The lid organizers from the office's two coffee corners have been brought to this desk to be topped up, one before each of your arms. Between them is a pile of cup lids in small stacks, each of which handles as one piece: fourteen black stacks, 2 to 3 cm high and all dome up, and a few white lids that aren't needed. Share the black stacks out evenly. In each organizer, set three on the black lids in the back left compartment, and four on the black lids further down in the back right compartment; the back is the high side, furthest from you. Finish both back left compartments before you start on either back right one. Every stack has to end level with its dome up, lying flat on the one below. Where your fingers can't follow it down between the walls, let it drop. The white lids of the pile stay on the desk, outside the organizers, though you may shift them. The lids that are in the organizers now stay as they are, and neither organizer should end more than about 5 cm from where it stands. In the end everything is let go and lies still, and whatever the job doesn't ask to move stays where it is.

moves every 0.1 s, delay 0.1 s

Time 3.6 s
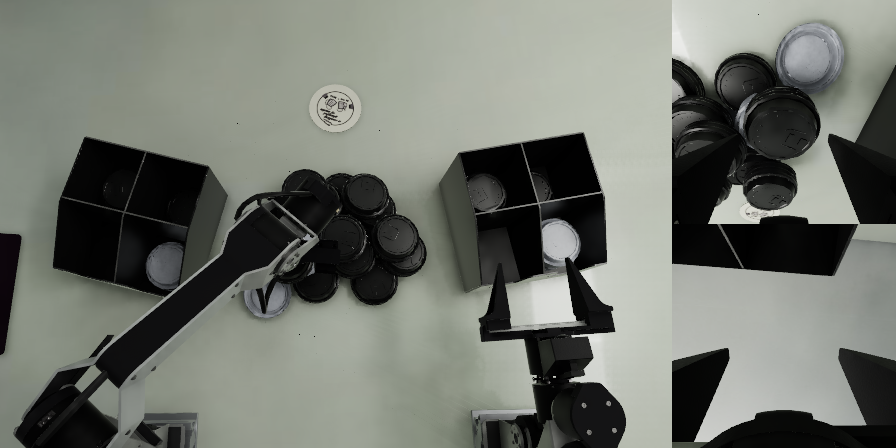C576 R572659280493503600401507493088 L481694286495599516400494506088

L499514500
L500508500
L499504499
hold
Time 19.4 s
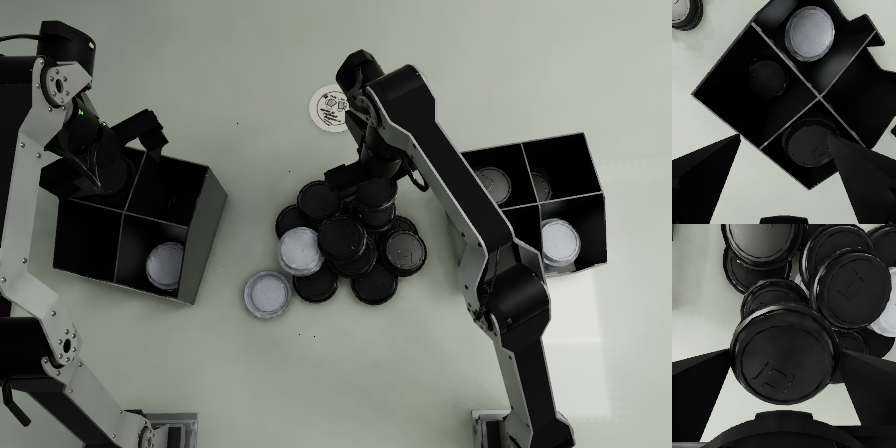C576 R520684315495599490412491452082 L432670309497600499415497447087

R542465503508489500490 L581502479500507500500
R546470501507488499490 L581504478500507500500
R548475501505488499490 L581506478500507500500
R551485501502489498490 L580515478500507501500
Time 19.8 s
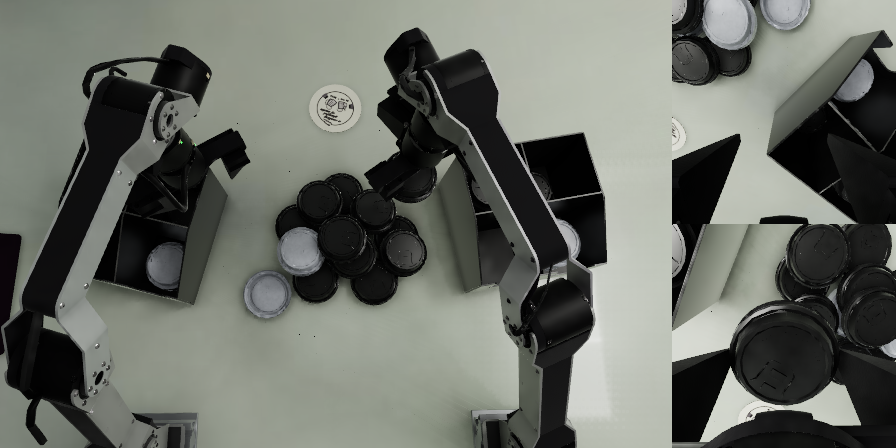C576 R536672317496600498426496433082 L463671302497600500413497450087

R554493501500489497490 L578523479500507501500
R553498499500490497490 L573529479499507501500
R550500499500492498490 L568530479499506501500
R544500500502494498490 L559528482499505501500
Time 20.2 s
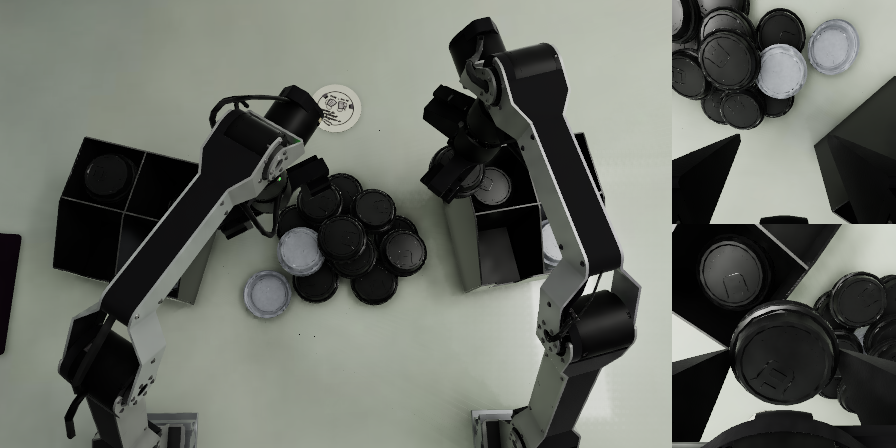C576 R550671317499600498437498422082 L485679298497600500412497453087

R540500500502495499490 L552526484499505501500
R532502499501496499490 L540524487499503501500
R526504499501498499490 L530523490
R518504500 L519518493
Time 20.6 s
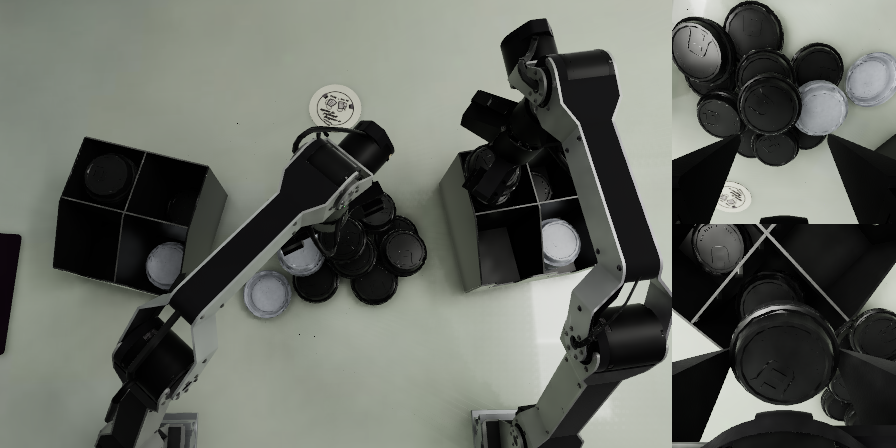C576 R561672318499600500443500418082 L501688294496600500410497456087

R514503499500499499490 L512513495
R509501500 L507507497
R506500500 L503503498
R504500500 L502502499
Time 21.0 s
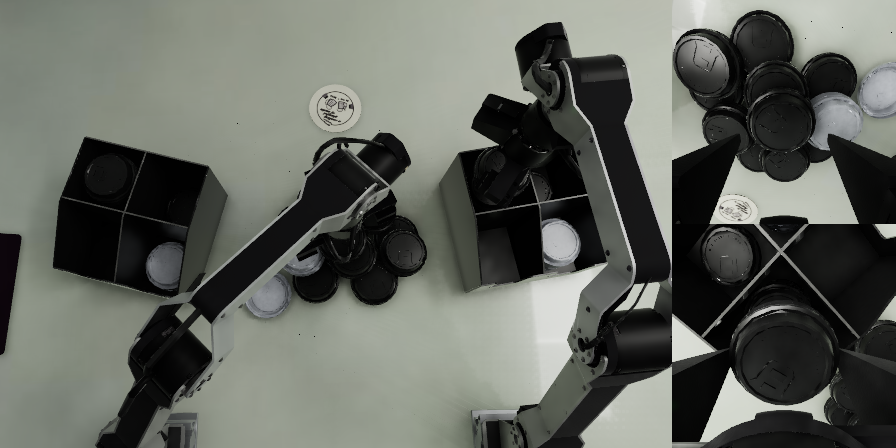C576 R563673318500600500444500417082 L503690293496600500410497457087

R504500500 L502501499
R504500500 L501501499
R504499501
R503500500
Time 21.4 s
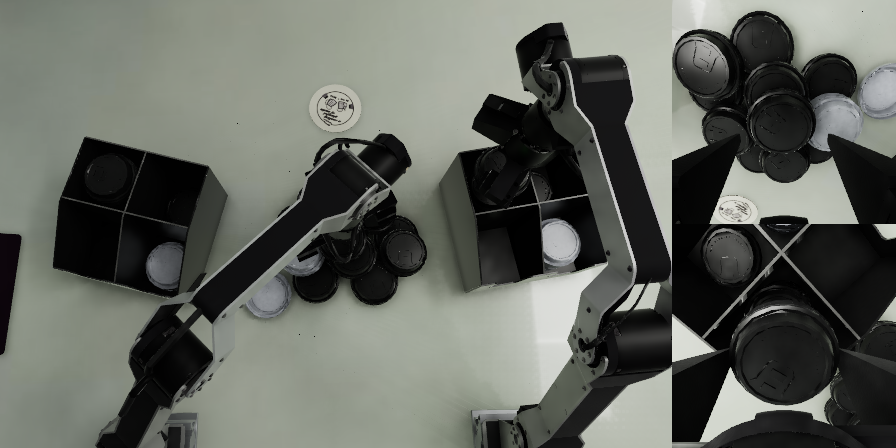C576 R564673318500600500444500417082 L503690293496600500410496457087

hold
hold
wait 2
R500509500 L501507500
R500519500 L501514500
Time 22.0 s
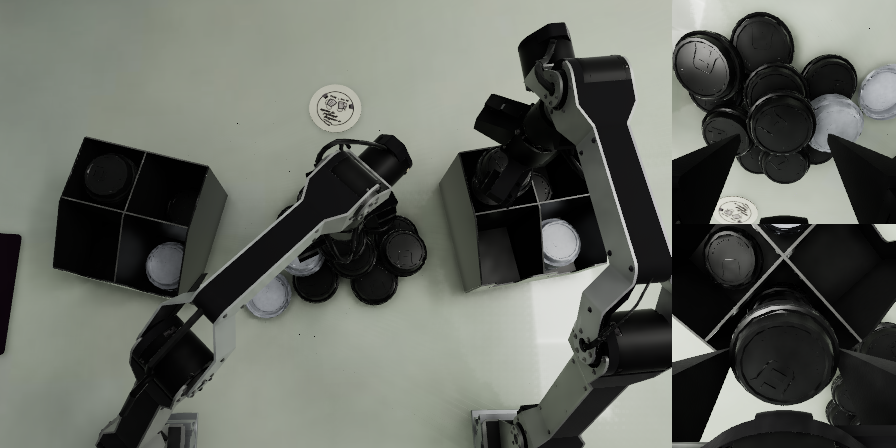C576 R564673318500600501444501417082 L504691293497600500410497456087

R501526498 L499519499
R500527497 L498521498
R500521498 L498516498
R500515498 L498512498
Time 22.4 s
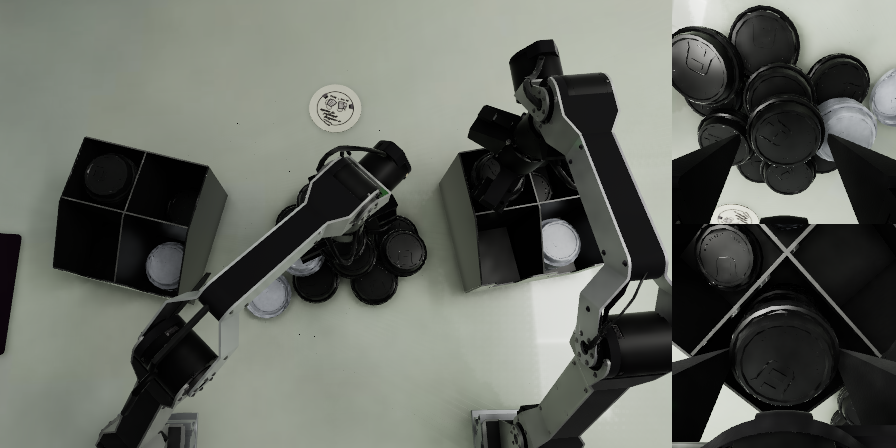C576 R564683318500600501444501417082 L504697293497600500410497457087

R500508499 L498507499
R500504499 L499503499
hold
hold
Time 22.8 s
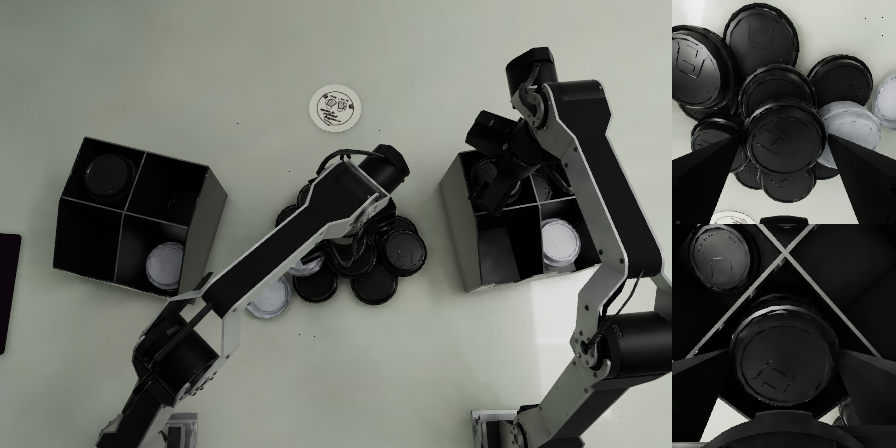C576 R564684318500600501444501417082 L504699293497600500410497457087

hold
R500501500500501500514 L499501500500501500484
R500500500500500500507 L499500500500501500484
R500495499500500500505 L498493500500500500491
R500490499 L497485500500500500491
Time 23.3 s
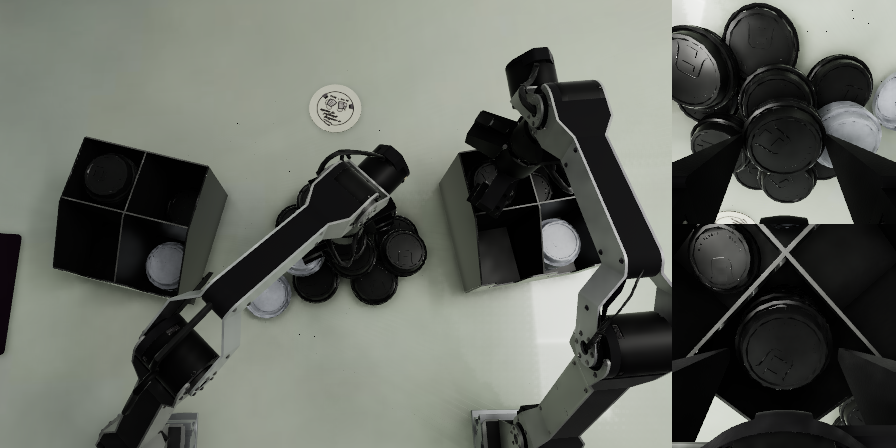C576 R564684318500600500444501417088 L503698293496600499410496457080

R498481499500502500500 L490473503500500500491
R497473501500503501500 L484463507
R485471501500506501500 L468460513501498498490
R473474500499508501500 L454461516501497498490
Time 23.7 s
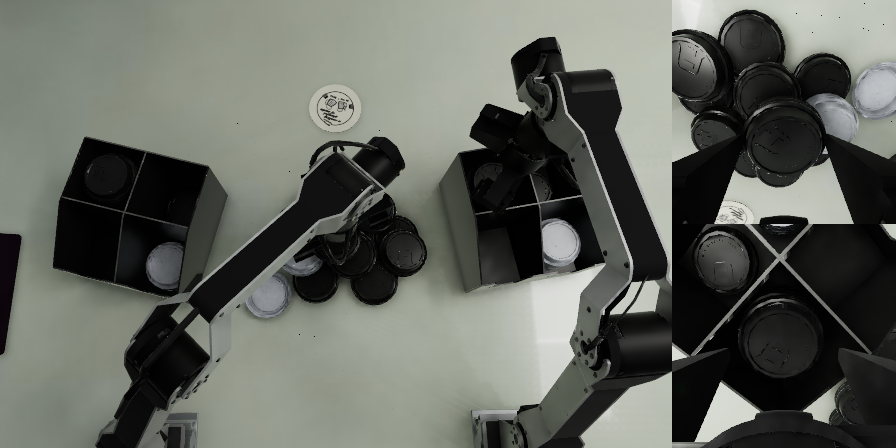C576 R564676318500600500439500421088 L498689293495600499409495458080

R458485498498509501500 L441461519502496499490
R448495498498509501500 L435461520501495499490
R444500496497509502500 L432463520501495499490
R444502495496509502500 L430465521501494499490
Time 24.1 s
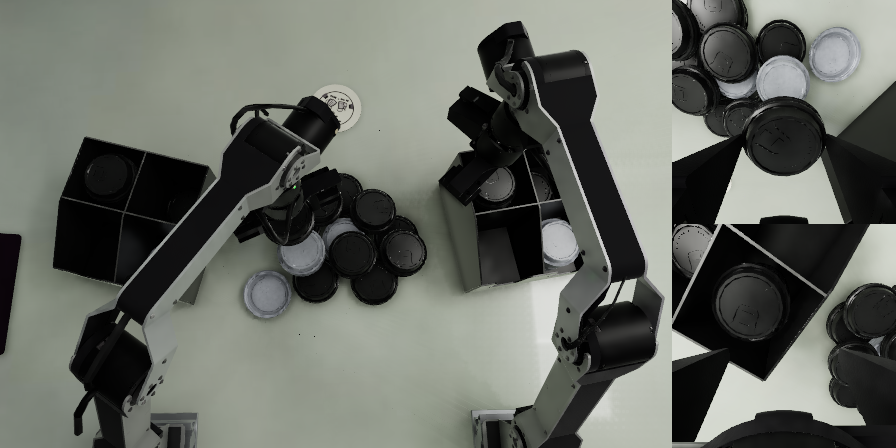C576 R550672316499600498426498433088 L477676298495600498410495457080

R447507495496510501500 L427475522502494499490
R448513495497510501500 L424485522502494499490
R454525494496510501500 L422493521501493499490
R459534495496510502500 L421497520500493500490
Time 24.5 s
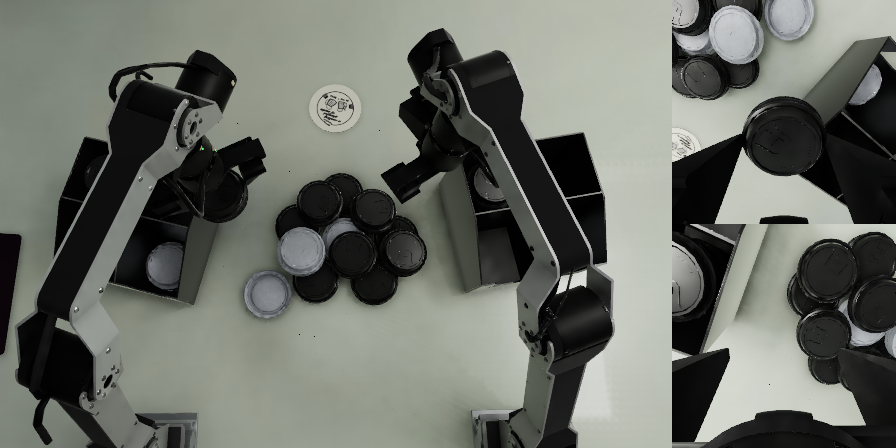C576 R533676315497600495415495448088 L452670305497600500411497455080

R467539495496510501500 L424499518500493500490
R473540493496509500500 L427499517500493500490
R479537493496507500500 L435500515500494500490
R483533494497505501500 L442501514500495500490
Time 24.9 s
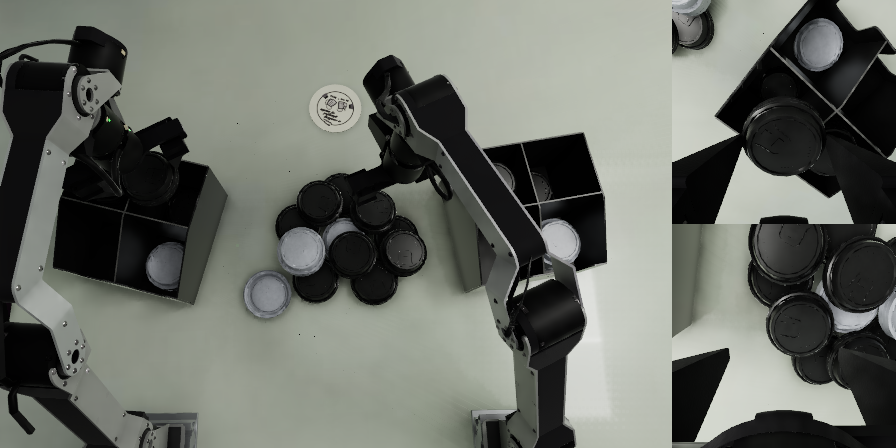C576 R524690314495600493408492461088 L427669310497600500413497451080

R488527495497504501500 L454504510500496500490
R492522495498503500500 L464507508499497500490
R494515497 L476507505
R495510497 L483505503
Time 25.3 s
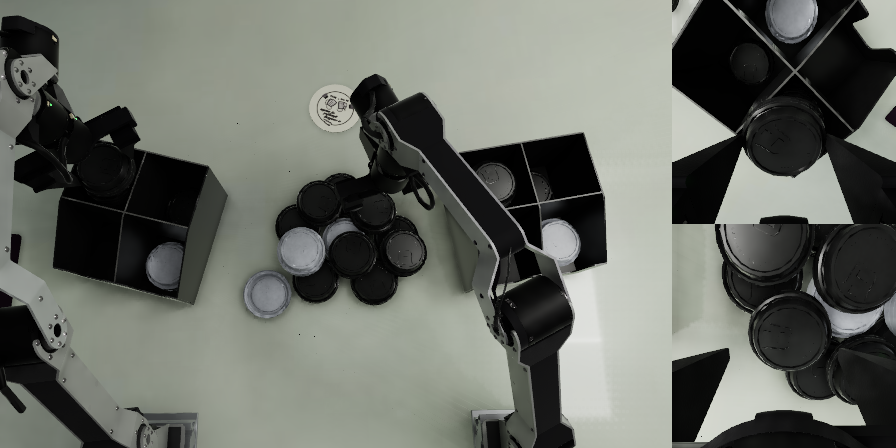C576 R522698313494599491407491465088 L414671313497600499414497448080

R496505497 L491503501
R497502498 L495501501
R497501498 L497499500
R497501498 L498499500
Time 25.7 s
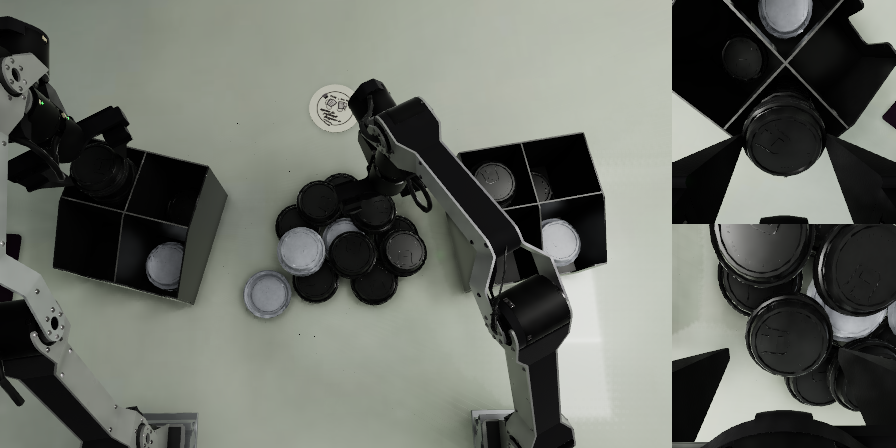C576 R522699313494599491407491465088 L412672314497600499415496448080

R497501498 L498499501
R497500498 L498499500
R497500499
R498500499
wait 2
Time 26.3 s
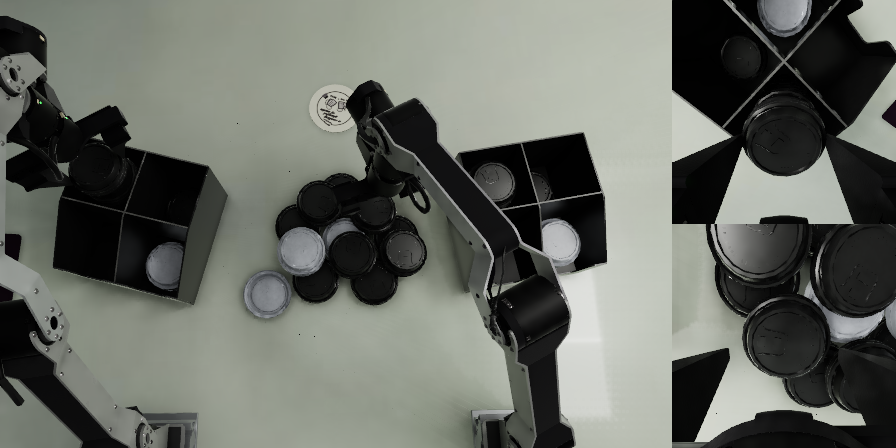C576 R521699312494599491406491467088 L412672314497600499415496448080

hold
R499499500499506500500
R500499500499511499500
R500500500498514498500
R501500500498517498500
R501500500499512499500
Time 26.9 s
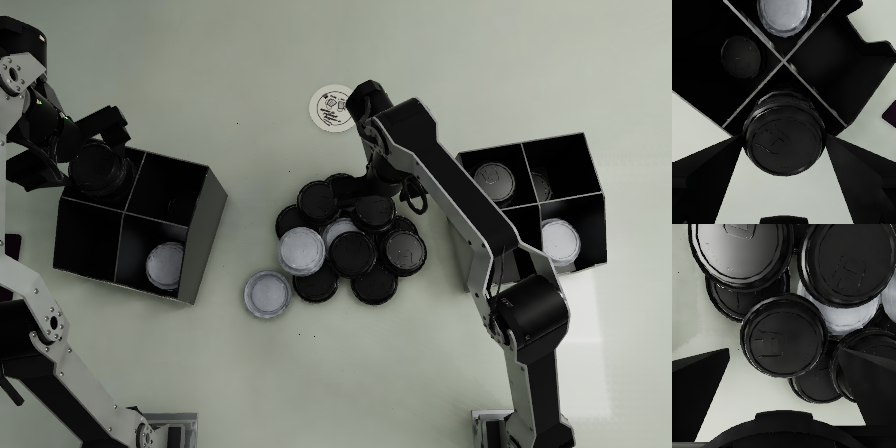C576 R521699312494599490401492487088 L412672314497600499415496448080

R501500500499506499500
R501500500500503499500
hold
hold
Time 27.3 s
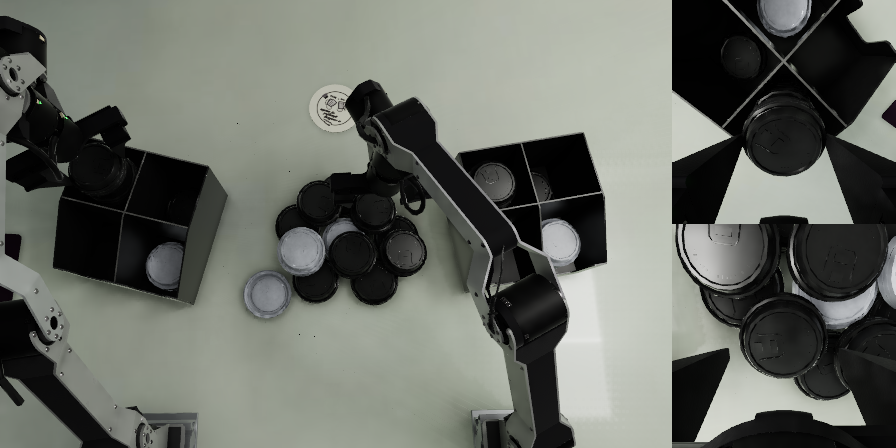C576 R521699311494599490401493491088 L412672314497600499415496448080

hold
R500507499 L500503500
R500514498500500499500 L500508500
R500518497 L500511500
R500520497 L500511499
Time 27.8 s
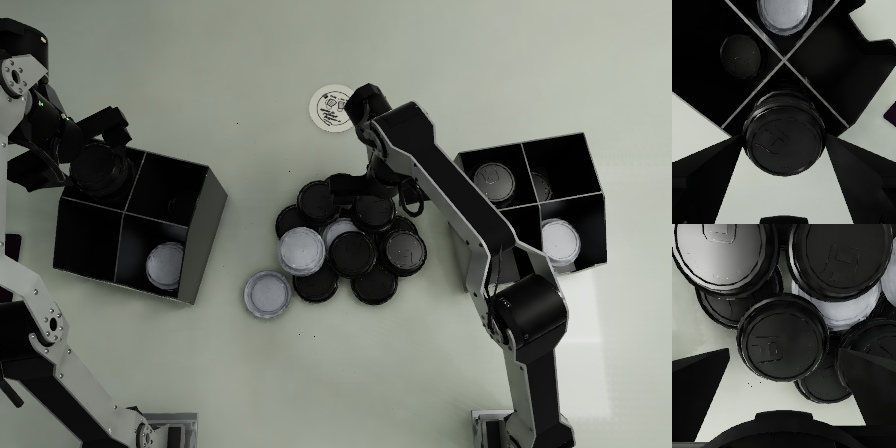C576 R521703311494599490401493491088 L411674314496600499414497448080

R500517498 L500508499
R500513498 L500506499
R501507499 L500503500
R501503499
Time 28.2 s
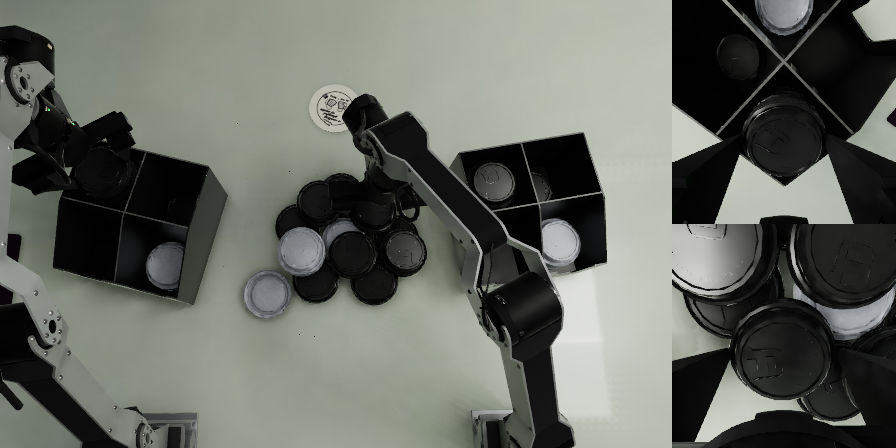C576 R521708310494599490401493491088 L412676314497600499414496448080

hold
hold
hold
hold
R500500501501500500484 L500500500500500500514
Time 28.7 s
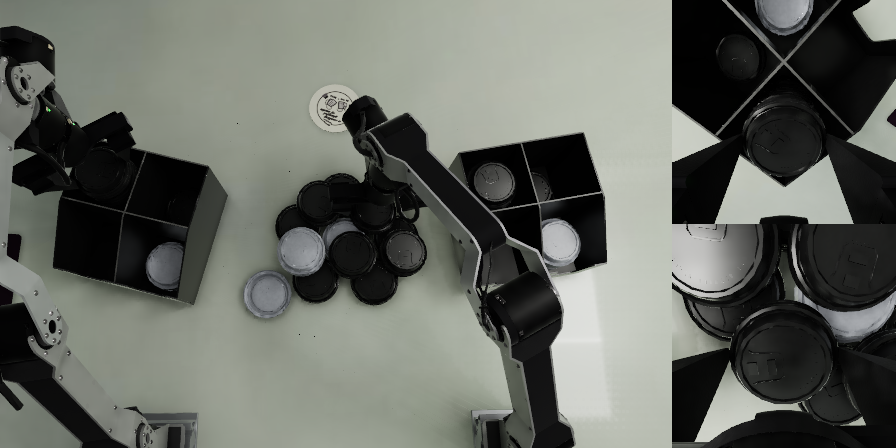C576 R521708310494599490401493491088 L411676314497600499414496448080

R500499501501500500484 L500500500500500500508
R500494500500500499490 L502493500500500500506
R500488500500500500490 L504485500
R500477500500500500490 L518481499501502500500
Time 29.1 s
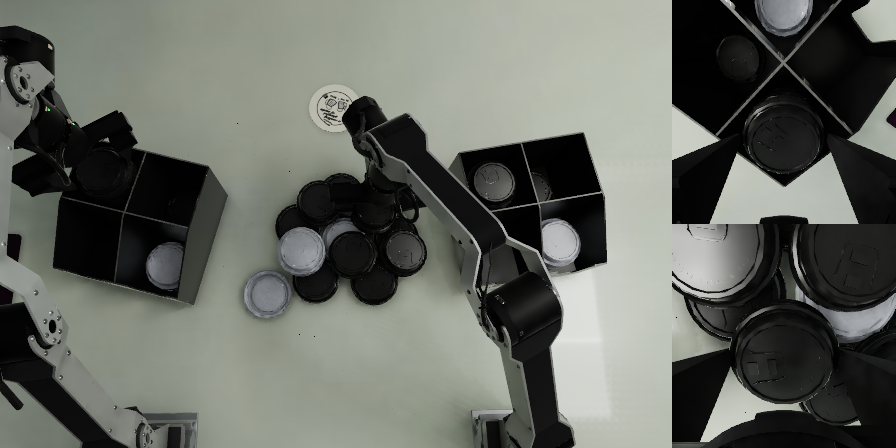C576 R521707310495599489401494491082 L412674313497600498414496448087

R500468501 L531481499501504500500
R504457503502505500490 L553489497500508500500
R509452504503510500490 L566496498501511500500
R519448505503514499490 L577502496500514500500
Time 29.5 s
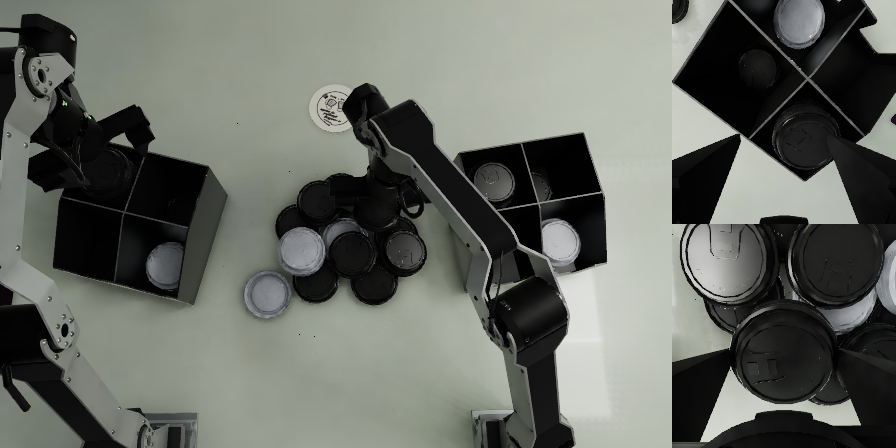C576 R522694309496599489400496497082 L426670313496600500412497453087

R528448507504516499490 L582505494500516500500
R536450509504518498490 L585506493500517500500
R540452508504520498490 L585508493499517500500
R547465508504520498490 L583516493499517500500
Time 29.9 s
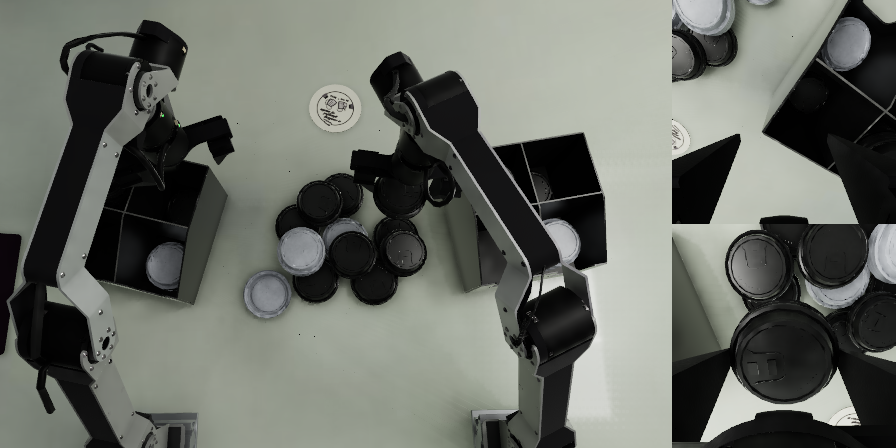C576 R533677310498600493402499520082 L453671313496600501405497469087

R554477508504520498490 L580525493499517500500
R558488507503520498490 L572537492499516500500
R557495505501519498490 L564545492499514500500
R551499505501516498490 L552544492498511501500
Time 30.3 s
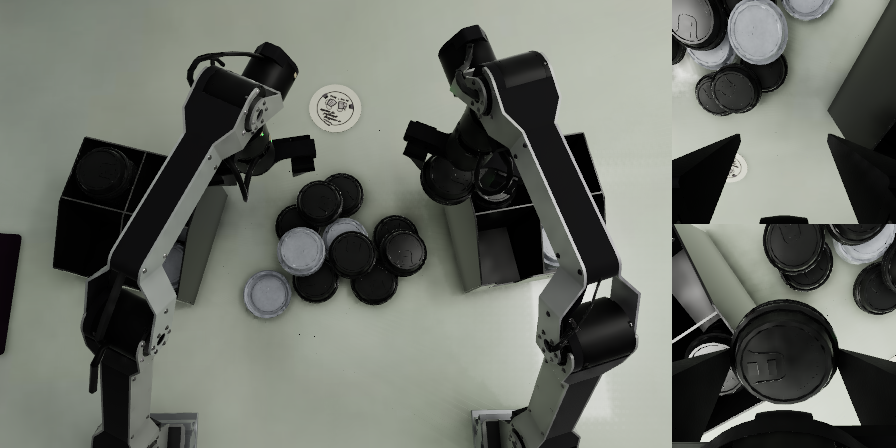C576 R552671312499600497409501542082 L479681313498600503401498488087

R545500505502513499490 L544542491497510501500
R536502503502510499490 L533536493498507501500
R529503502501508499490 L525530495499505501500
R519503501501505500490 L516521496499503501500
